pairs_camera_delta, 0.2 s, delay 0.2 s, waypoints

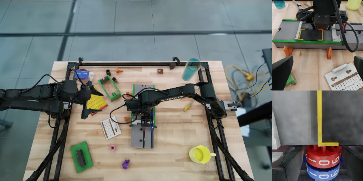R 64 139 923, 3 42 91, 6 -91 41, 50. L -183 63 789, 85 21 48, 1 91 -41, 80. Camera 937, -1 -42 -91

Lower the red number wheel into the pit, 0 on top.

R: position x=+0 y=-16 z=-35 rotation rx=-0.1 ry=-0.5 rz=-0.2 grip=+31 | L: position x=+0 y=+0 z=+0 rotation rx=+0.2 ry=+0.0 rz=+0.2 grip=+1
